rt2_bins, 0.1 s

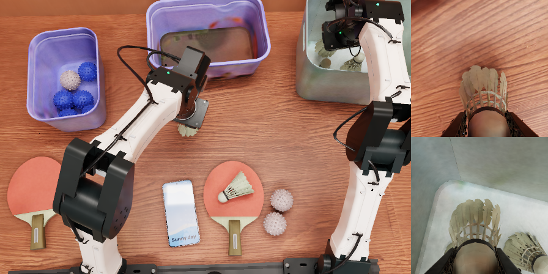R 564 -315 126, 43 -3 -90, 11 -99 9, 24. L 377 68 84, 20 -6 -98, -36 -93 -1, 27. Camera 20 34 893, 35 -1 -94, -3 -100 0

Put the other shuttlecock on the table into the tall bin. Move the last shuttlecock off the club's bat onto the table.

0 129 128 125 129 128 127 204 129 127 125 128 128 126 195
